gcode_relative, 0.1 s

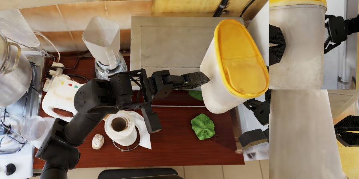R 425 -309 476, 93 31 -22, 24 -3 97, 78. L 401 -194 478, 16 -98 -15, -4 15 -99, 0. Camera 164 22 1084, 33 -1 -94, -3 -100 0

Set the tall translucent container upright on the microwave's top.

T1 G91 G1 X18.2 Y-8.8 Z-0.1 A-0.3 B-0.1 C-1.2 S76.7
T2 G91 G1 X19.9 Y-7.6 Z-0.2 A0.8 B0.1 C2.1 S0.0
